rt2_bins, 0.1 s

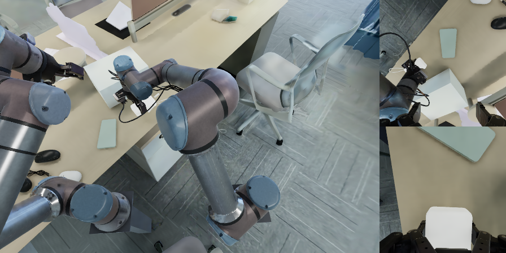R 495 199 61, 1 0 -100, 80 60 0, 68. L 369 351 425, 49 -1 -87, 0 100 -2, 88. Camera -144 -29 928, 51 -3 -86, -6 -100 0

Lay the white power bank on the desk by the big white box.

0 128 128 128 128 129 128 174 128 128 128 128 128 128 0
